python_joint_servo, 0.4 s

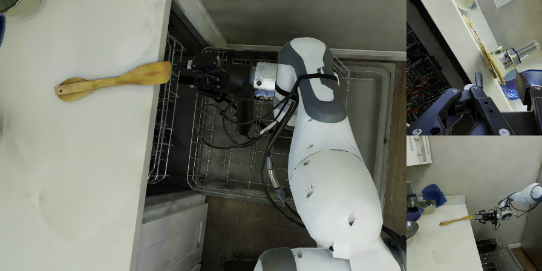R joints -13 54 19 -91 88 102 -27, 676 281 2, 12 99 6, 46 -11 88, 44. Camera 455 0 856, 8 25 -96, 3 -97 -25
arm.servo_j([-0.224, 0.947, 0.325, -1.595, 1.538, 1.772, -0.463])
arm.gripper.move(0.044)

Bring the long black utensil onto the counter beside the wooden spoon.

arm.servo_j([-0.227, 0.939, 0.347, -1.617, 1.557, 1.796, -0.859])
arm.gripper.move(0.045)
